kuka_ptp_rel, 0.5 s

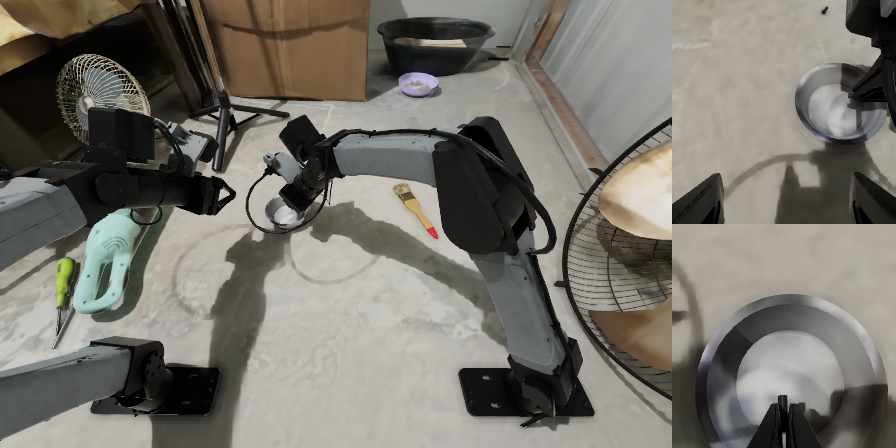R joints 45 131 107 -31 -9 -11, 388 117 66, 29 50 -82, 86 -52 -2, 6. L joints -5 63 46 -27 12 11, 319 243 173, 69 -28 -67, -38 -93 -1, 62. Camera -80 -1 545, 64 1 -77, 1 -100 -1

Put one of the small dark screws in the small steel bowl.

R: PTP_REL {A1 0.07, A2 0.37, A3 0.74, A4 -0.68, A5 0.10, A6 0.36}
R: GRIP(0.0)
L: GRIP(62.3)
